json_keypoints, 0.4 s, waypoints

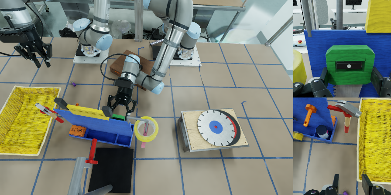R 420 -427 314, 34 3 -94, 9 -100 0, 39. L 627 -84 193, 94 -19 -27, -20 -98 2, 66. Camera 860 13 813, -48 5 -87, 1 100 5
{"right": {"points": [379.3, -431.2, 426.8, 417.8, -397.8, 314.1, 422.9, -456.9, 314.0]}, "left": {"points": [513.8, -61.0, 224.8, 618.6, -126.5, 193.3, 635.5, -42.2, 191.7]}}

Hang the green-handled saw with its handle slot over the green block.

{"right": {"points": [379.2, -431.2, 426.8, 417.7, -398.1, 314.1, 422.8, -456.7, 314.0]}, "left": {"points": [521.0, -61.2, 227.0, 629.4, -107.9, 195.2, 638.8, -62.5, 194.2]}}
